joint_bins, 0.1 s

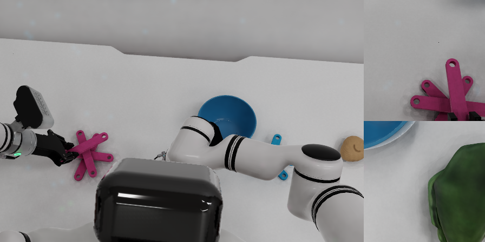R joints 60 122 39 59 50 -60 -44, 288 53 44, 9 24 -97, -91 -37 -17, 62. L joints -48 -68 15 -70 140 22 -39, 342 270 77, 29 -40 -87, -81 -59 0, 21. Camera -74 -33 1055, 47 4 -88, 9 -100 0

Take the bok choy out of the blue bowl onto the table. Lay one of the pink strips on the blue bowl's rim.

129 120 131 145 129 117 134 255 128 128 128 128 128 128 128 37
